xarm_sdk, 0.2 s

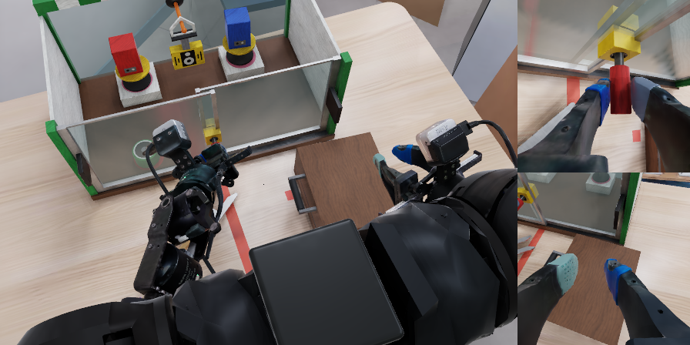R 208 -218 215, 88 20 -42, 22 -97 0, 26. L 353 -2 117, 74 -38 -56, -6 -86 51, 15. Camera -51 66 787, 45 -16 -88, -34 -94 0
right.set_servo_cartesian([207.7, -218.3, 214.8, -179.8, -65.2, 12.8])
right.set_gripper_position(234)
left.set_servo_cartesian([352.8, -2.5, 116.7, 137.6, -40.7, 27.1])
left.set_gripper_position(141)

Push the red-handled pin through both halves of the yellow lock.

right.set_servo_cartesian([207.8, -218.1, 215.0, -179.7, -65.2, 12.6])
right.set_gripper_position(242)
left.set_servo_cartesian([359.6, -2.0, 116.6, 138.1, -41.3, 26.5])
left.set_gripper_position(2)
